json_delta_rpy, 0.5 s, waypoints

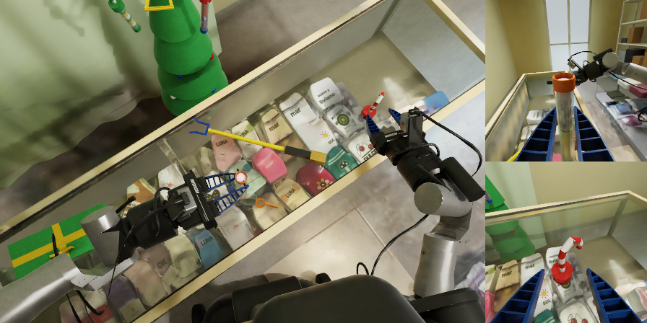R 432 -411 53, 90 0 -44, 1 -100 1, 58. L 319 1 218, 17 -98 -1, -98 -17 0, 22. Camera 186 31 910, 25 -6 -97, -25 -97 0

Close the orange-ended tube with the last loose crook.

{"right": {"position": {"x": 24.8, "y": 4.7, "z": -33.0}, "rotation": {"roll": 0.3, "pitch": 0.3, "yaw": 0.3}}, "left": {"position": {"x": 0.1, "y": 0.0, "z": 0.3}, "rotation": {"roll": -0.1, "pitch": 0.0, "yaw": 0.1}, "grip": 0.00}}
